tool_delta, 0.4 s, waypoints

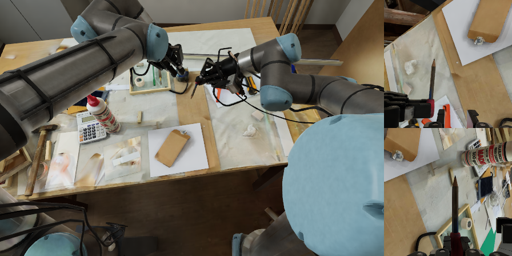R 19 571 490, -74 64 22, -61 -77 18, 14. L -59 539 502, 50 85 -14, -83 52 20, 29. Camera 766, -2 89 46, 100 2 0

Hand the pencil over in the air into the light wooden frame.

R487531500487500501486 L514477495506501504501
